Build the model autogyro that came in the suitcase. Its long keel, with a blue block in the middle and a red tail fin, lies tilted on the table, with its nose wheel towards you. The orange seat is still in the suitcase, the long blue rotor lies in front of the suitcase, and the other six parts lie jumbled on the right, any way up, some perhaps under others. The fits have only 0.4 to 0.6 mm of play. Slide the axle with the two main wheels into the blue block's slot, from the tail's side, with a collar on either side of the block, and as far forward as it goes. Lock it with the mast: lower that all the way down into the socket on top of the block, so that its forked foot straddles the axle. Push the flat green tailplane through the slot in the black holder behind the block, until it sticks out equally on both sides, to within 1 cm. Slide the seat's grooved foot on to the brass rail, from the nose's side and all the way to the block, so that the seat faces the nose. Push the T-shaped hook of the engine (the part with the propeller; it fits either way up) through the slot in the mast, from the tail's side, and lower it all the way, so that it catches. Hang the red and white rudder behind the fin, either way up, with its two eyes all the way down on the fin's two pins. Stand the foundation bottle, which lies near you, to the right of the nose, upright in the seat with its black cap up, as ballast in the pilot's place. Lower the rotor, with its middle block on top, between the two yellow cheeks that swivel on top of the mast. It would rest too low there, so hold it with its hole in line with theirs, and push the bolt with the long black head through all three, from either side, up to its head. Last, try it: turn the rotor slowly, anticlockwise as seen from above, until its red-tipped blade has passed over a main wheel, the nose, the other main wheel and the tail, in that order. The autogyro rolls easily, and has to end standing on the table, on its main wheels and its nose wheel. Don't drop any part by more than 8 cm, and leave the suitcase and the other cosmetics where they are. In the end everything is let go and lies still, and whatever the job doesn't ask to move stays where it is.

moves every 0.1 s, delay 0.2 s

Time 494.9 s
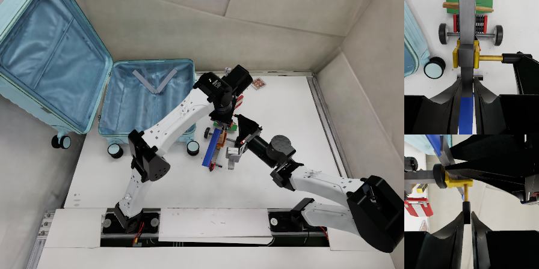C560 R531660360432500573498400499010 L517664360513590542594502467016

L502501500
R502499501 L502501500
L502501500
L502501500
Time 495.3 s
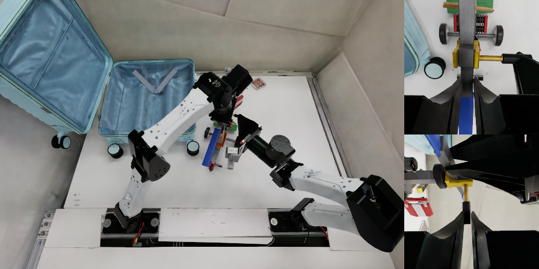C560 R531660360432500573498400499010 L516664360513590542594502467016

hold
R501502500 L502501498
R501505499 L503502497
R501506499 L504504496
R500506499500500500491 L504506495500501499490
R500506499 L504507494
R499506498 L503506492
R499506498 L504504492
R499506497 L504502492
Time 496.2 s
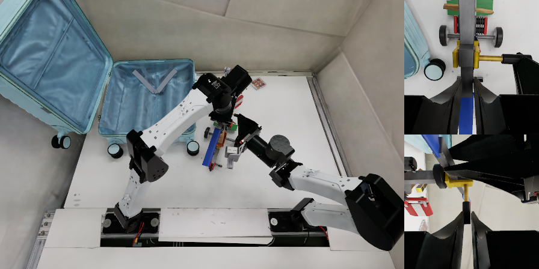C560 R530660360432500574498400498010 L516664361514589544595501468016

R499506497 L504501493
R499507497500499501491 L504499495
R499506498499498500491 L505499495
R499508499498497499491 L506501496
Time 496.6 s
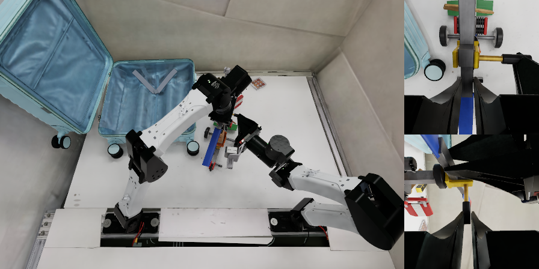C560 R530660360432499574499400498010 L516663361514589544595501468016

R497512498496497496491 L509508494497502500490
R494514497495497495491 L511512493497503500490
R494515497495497495491 L511513493497503499490
R495516496496498496491 L511514493497503499490
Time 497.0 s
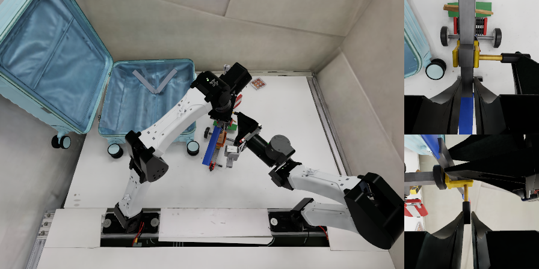C560 R530657361432496574500400496010 L516661361515588545595501468016

R498516496497500497491 L506514495497501500490
R501513497 L504510497
R503511498 L504507497
R503511498 L504507497
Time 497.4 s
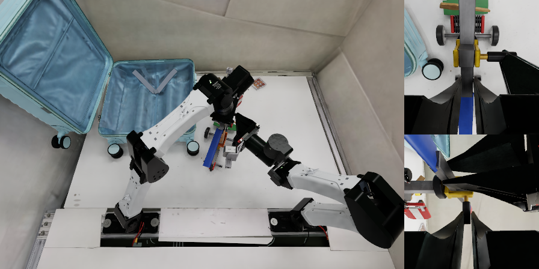C560 R528659361432499573499400498010 L518663359515589544594501466016

R503511498 L504506497
R503510498 L504506497
R503510498 L504506497
R503511498 L504506497
R503510498 L504506498
R503510498 L503506498
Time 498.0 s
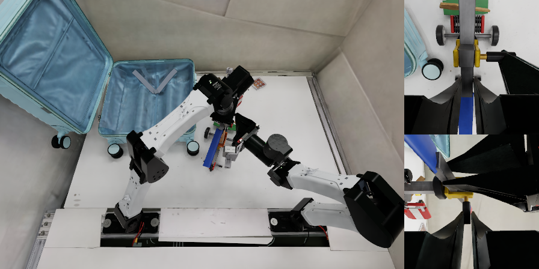C560 R528659361432499573499400498010 L518663359516589544594501466016

R503510498 L503505498
R502509499 L503505498
R502509499498499498491 L502505498
R501509500498499498491 L501505499
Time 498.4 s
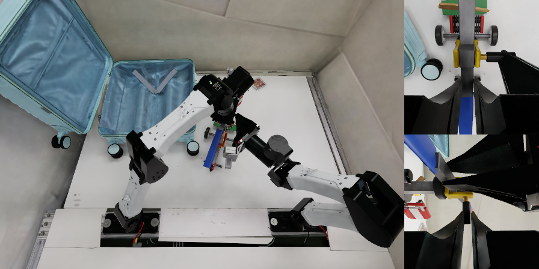C560 R529659360432498573500400497010 L519663359516589543594500465016

R501509500497499498491 L501504499
R500509500497499498491 L500504499
R500508500497500498491 L500504499
R500508500497500498491 L500503499
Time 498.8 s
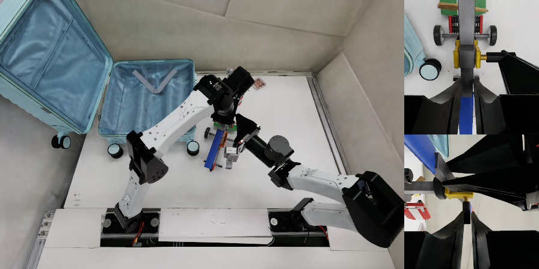C560 R529659360431497572500400496010 L519663359517589543594499465016

R500508500497500498491 L500503499
R500508500497500498491 L500503499
R500508500497500498491 L500503499
R500508500497500498490 L500503499
R500508500498500498491 L500503499
R500508500498500498490 L500503499
R500508500498500498491 L500503500
R500508500497500498490 L500503499
R497508500499499499490 L499503501
R493508499 L499503502499500499490
R491509499 L500505501498500499490
R489510499500498500490 L502506500497501499490
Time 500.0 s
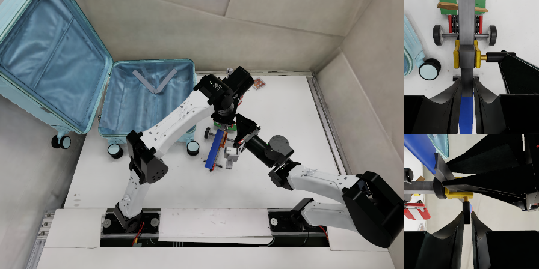C560 R529659360431497572499400496010 L519663359517589543594499466016

R488508499501498502490 L504502500497502499490
R489505499502498504491 L506497499498502498490
R491504499500496502491 L508497498498503498490
R492503499498494499491 L509497496498503497490
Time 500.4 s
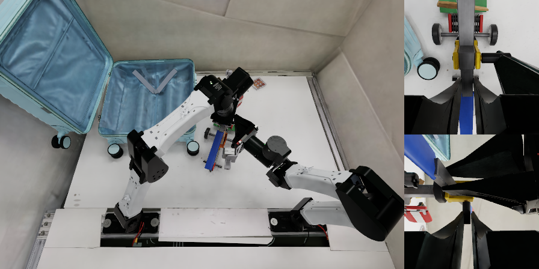C560 R527661361430496572500400495010 L519665359516590540594498466016

R491503497497496496491 L509497496498503497490
R490502496496498495491 L509497496499503497490
R489503496497500497491 L509497496500503497490
R489504496498502500491 L508497496500503497490
